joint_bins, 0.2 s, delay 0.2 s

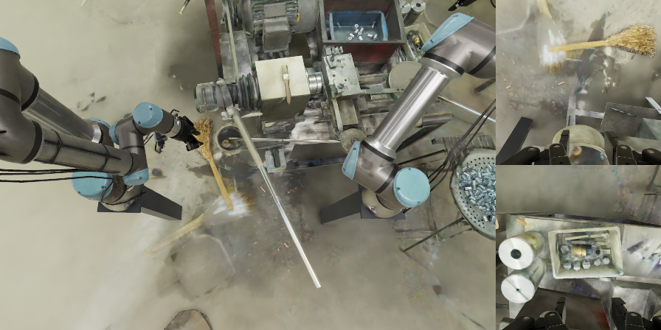R joints 58 -36 33 -77 -81 -138, 759 -770 956, -6 23 -97, -97 -25 0, 53. L joints 15 -90 159 -180 -89 -2, 219 212 813, 11 -34 -93, 95 30 0, 42. Camera -184 -7 1885, 27 2 -96, 3 -100 -1

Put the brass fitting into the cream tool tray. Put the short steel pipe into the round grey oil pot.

128 128 128 128 128 128 152 128 127 128 128 128 128 121
